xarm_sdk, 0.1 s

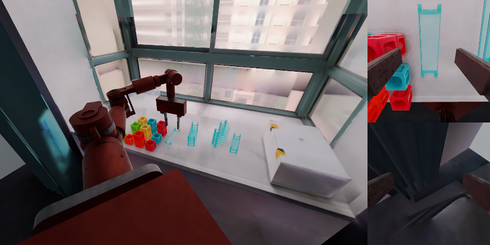R 613 -404 -99, 76 1 -65, 1 -100 0, 94. L 398 703 87, 1 1 -100, 61 -79 0, 69. Base. Head 58 33. Camera 78 45 589, 43 71 -55, 86 -52 0
right.set_servo_cartesian([612.9, -404.3, -99.3, 179.8, -49.4, 0.7])
right.set_gripper_position(850)
left.set_servo_cartesian([397.9, 702.7, 87.3, -180.0, -0.6, 37.9])
left.set_gripper_position(627)
base.move(0.0, 0.0, 0.0)
head.move(58.4, 32.8)

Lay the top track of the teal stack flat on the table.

right.set_servo_cartesian([612.9, -404.4, -99.3, 179.7, -49.4, 0.8])
left.set_servo_cartesian([397.6, 702.7, 99.6, -180.1, -0.6, 37.9])
left.set_gripper_position(629)
head.move(58.2, 32.8)
